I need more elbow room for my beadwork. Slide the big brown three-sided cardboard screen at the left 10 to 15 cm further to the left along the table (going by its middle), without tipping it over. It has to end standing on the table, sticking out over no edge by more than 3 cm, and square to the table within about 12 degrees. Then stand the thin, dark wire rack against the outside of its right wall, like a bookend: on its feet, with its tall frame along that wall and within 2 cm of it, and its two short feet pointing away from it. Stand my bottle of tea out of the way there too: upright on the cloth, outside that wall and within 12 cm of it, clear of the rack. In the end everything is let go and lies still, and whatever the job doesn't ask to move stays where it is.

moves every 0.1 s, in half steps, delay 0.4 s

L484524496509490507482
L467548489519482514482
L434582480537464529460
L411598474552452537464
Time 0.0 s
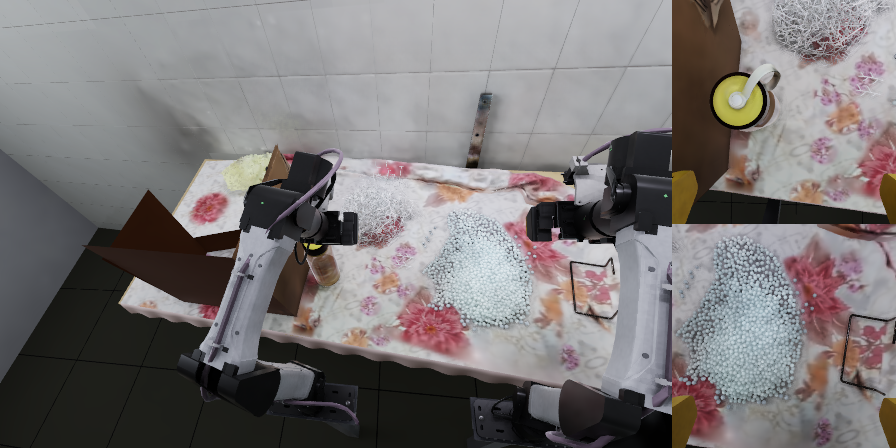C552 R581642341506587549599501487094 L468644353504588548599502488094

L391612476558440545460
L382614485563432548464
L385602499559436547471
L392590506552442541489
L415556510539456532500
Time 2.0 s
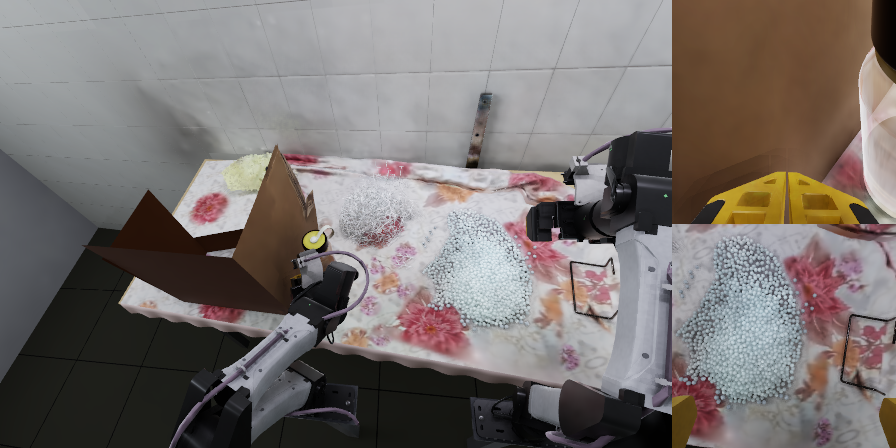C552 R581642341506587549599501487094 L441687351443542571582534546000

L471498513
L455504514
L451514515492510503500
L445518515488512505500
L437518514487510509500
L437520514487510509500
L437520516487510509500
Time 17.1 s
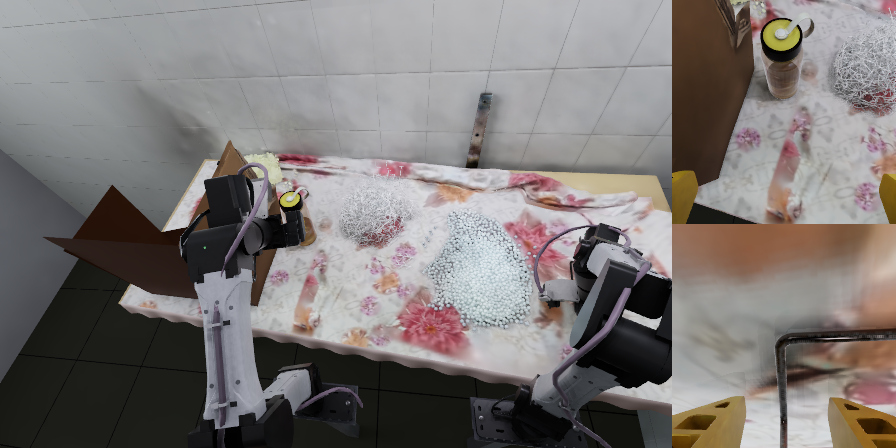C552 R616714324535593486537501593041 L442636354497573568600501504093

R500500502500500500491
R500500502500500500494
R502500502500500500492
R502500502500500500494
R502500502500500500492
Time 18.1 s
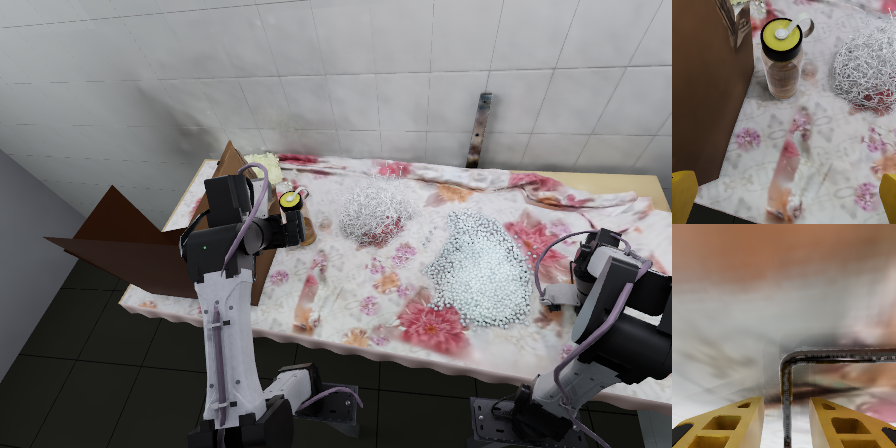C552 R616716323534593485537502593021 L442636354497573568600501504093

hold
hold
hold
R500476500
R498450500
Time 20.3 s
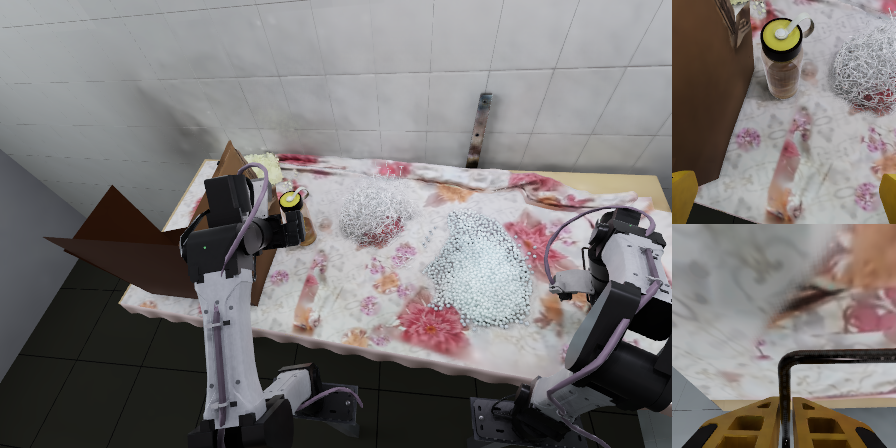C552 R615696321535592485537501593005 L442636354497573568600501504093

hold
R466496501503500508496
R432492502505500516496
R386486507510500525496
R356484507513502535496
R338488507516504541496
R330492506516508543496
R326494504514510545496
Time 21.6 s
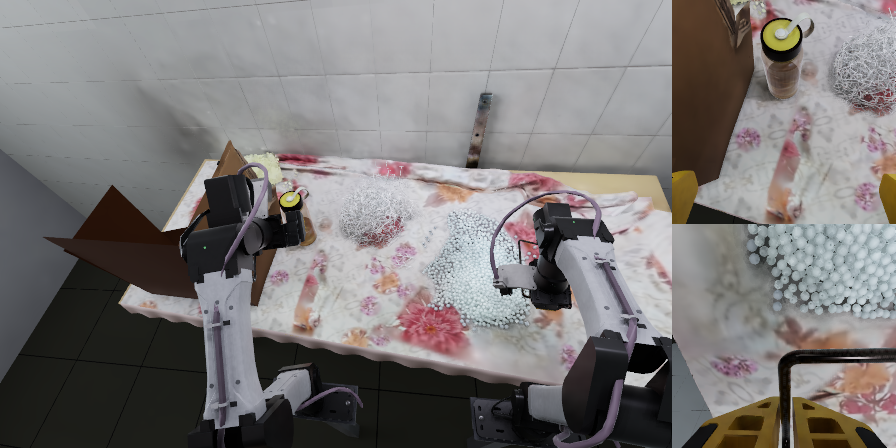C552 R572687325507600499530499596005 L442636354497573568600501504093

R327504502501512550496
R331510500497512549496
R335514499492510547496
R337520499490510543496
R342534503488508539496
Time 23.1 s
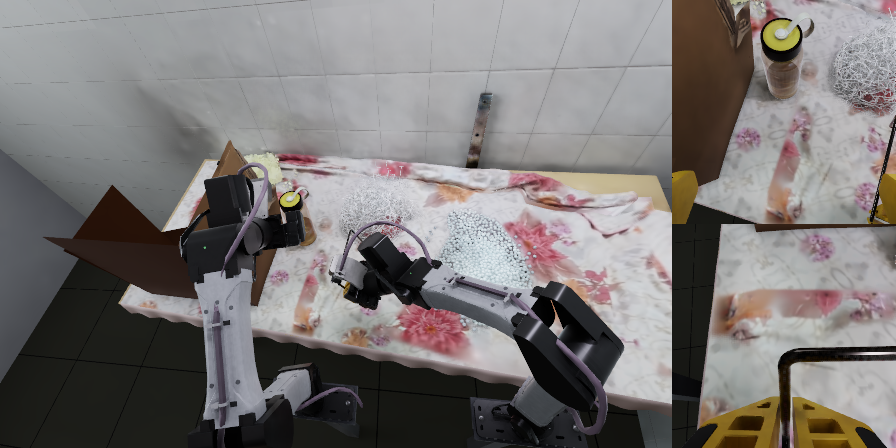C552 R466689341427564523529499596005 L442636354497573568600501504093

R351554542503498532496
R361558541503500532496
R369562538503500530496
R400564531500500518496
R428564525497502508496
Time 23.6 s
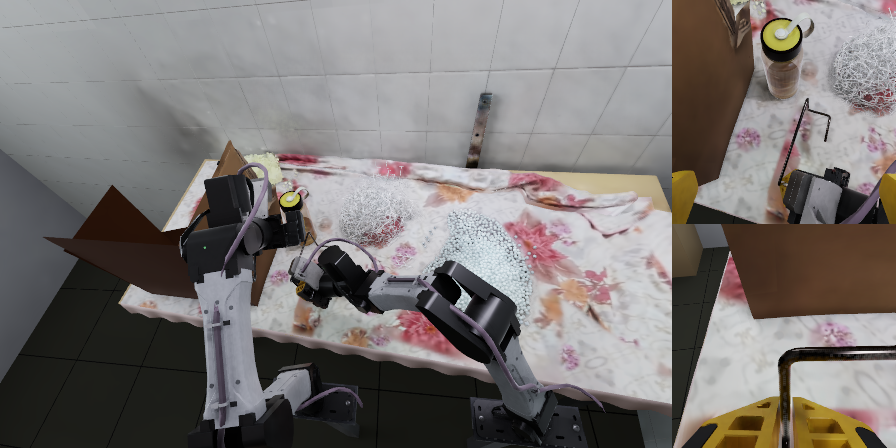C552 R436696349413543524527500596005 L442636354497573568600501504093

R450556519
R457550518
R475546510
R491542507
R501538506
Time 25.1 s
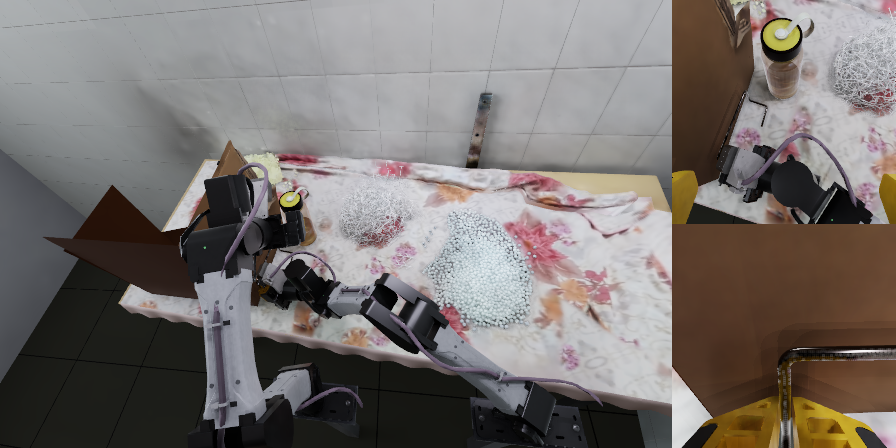C552 R408709357407527524526503597005 L442636354497573568600501504093

R502508500
R502508500
R502508500
R502506500
R502508500
R498506500
R494504501
R490502501
R490500501
R492500501
R496502498
R496500498500500498528
R496502498500500498528
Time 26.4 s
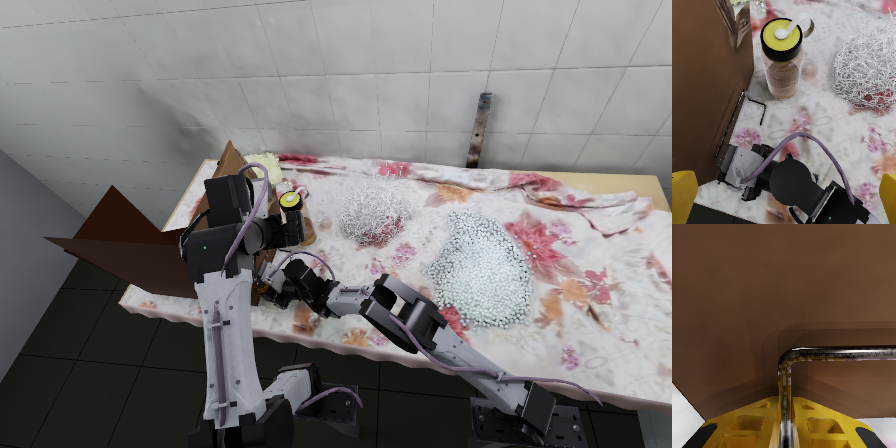C552 R407709358407526524526503596005 L442636354497573568600501504093

R495500494500498498519
R491492489
R493480493
R493478495
R519472488502498504506
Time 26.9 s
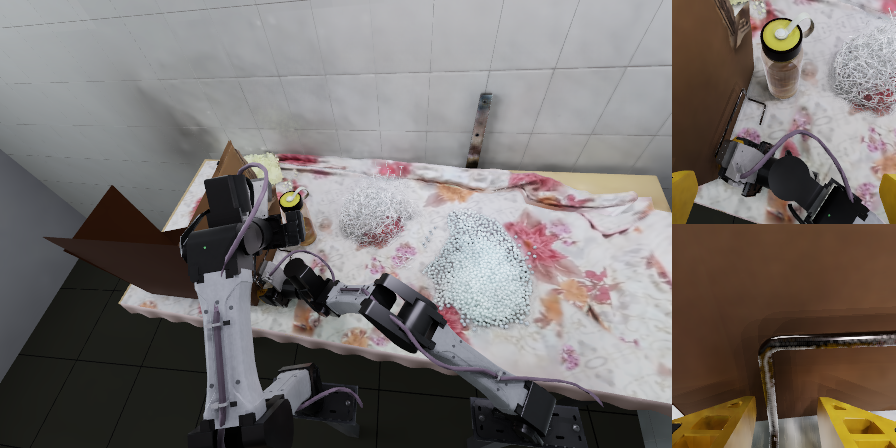C552 R407712359408529526528503596031 L442636354497573568600501504093

R544464482502498504506
R574452473500498498511
R590428477500500496508
R607398482501504490514
R621378487501508484510
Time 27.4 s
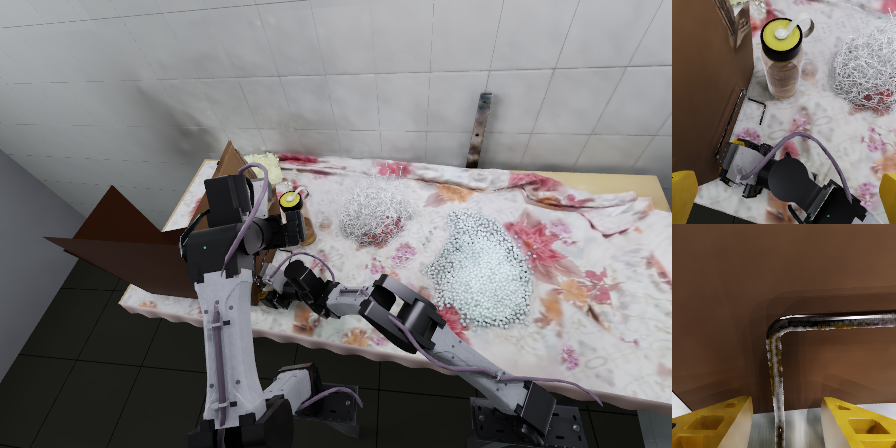C552 R408713357408529526528503596036 L442636354497573568600501504093

R624372492502512480513
R618376495504512482509
R594410499507510485508
R575444505507510489500
R551478509505508493500
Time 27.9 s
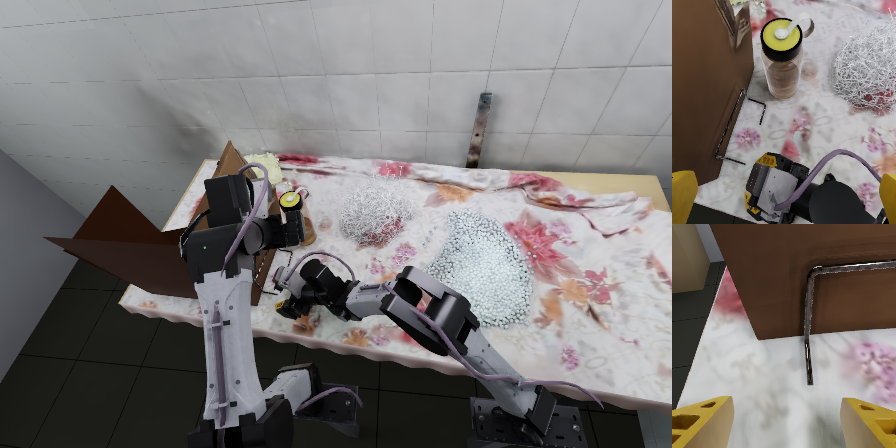C552 R427703348412542522527506596056 L442636354497573568600501504093

R539496510503508494500
R531498511502506496500
R527494512502506498500
R527492512504506498500
R527492512504508498500
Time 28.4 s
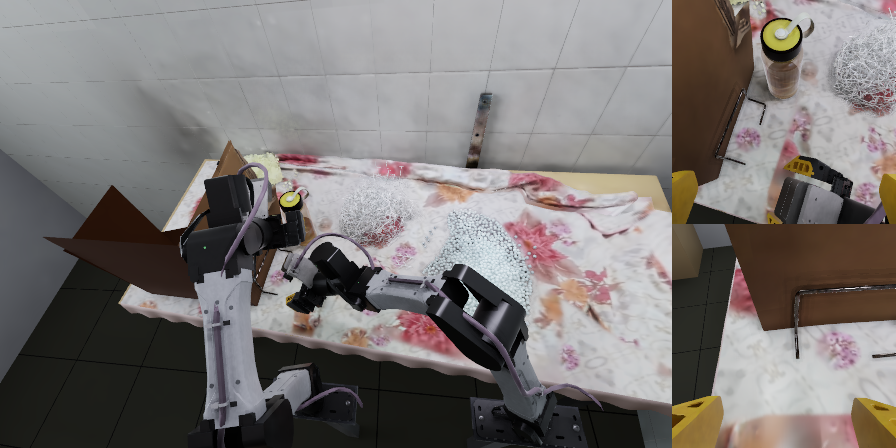C552 R438689346416548525530503595065 L442636354497573568600501504093

R521490510504506500500
R513490507
R504494504
hold
hold
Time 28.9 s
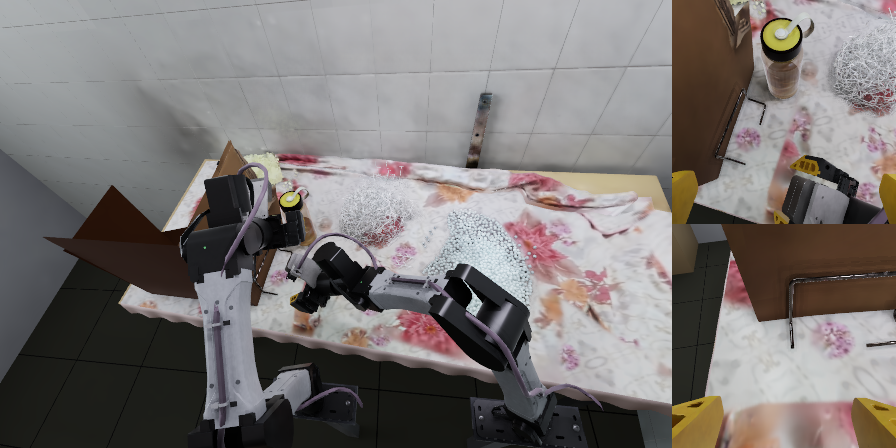C552 R441689347417550526531502595065 L442636354497573568600501504093

hold
hold
hold
hold
hold
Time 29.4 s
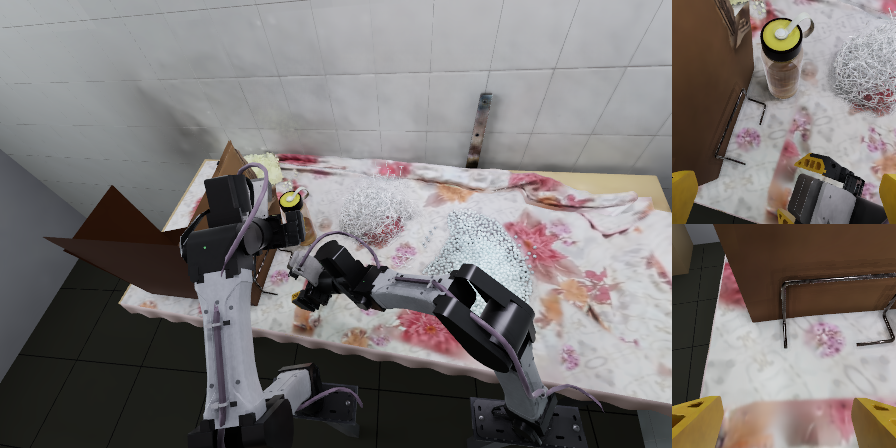C552 R442688347418549528533501595065 L442636354497573568600501504093

hold
hold
hold
hold
hold
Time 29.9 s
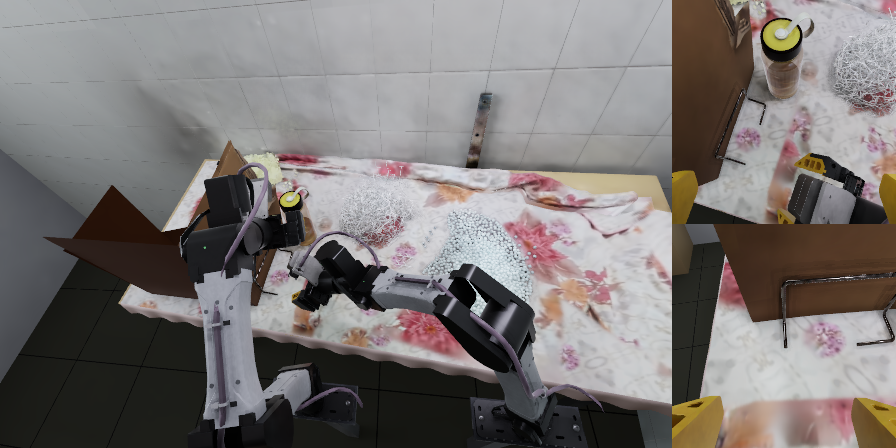C552 R442688347418549528533501595065 L442636354497573568600501504093

hold
hold
hold
hold
hold
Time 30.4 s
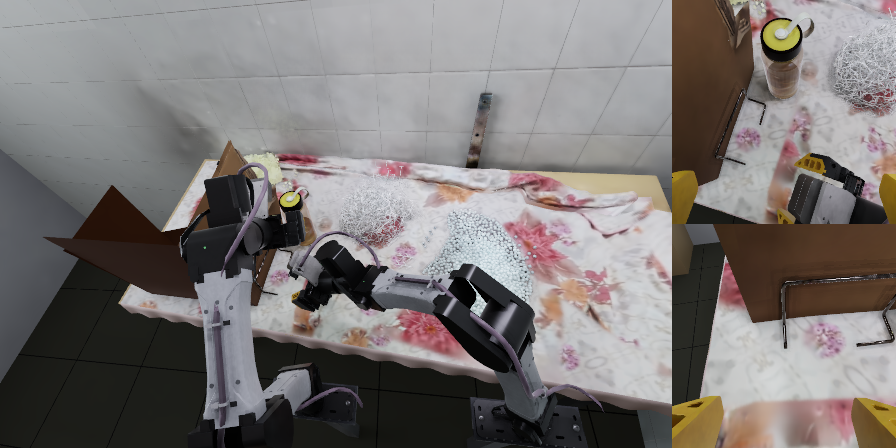C552 R442688347418549528533501595065 L442636354497573568600501504093

done
